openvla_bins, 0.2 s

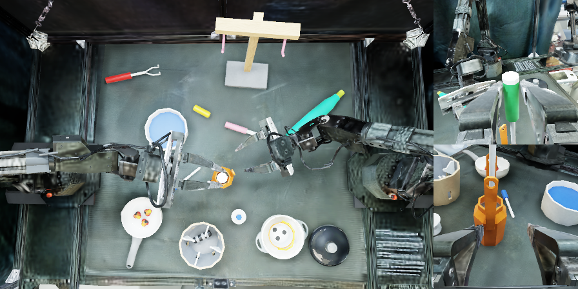R 70 39 725, -85 37 38, -39 -92 1, 52. L 4 66 559, 98 18 0, -18 98 -11, 20. Camera 843, -3 -11 -99

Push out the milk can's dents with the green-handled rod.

129 133 133 124 129 124 205 128 128 128 128 128 128 0
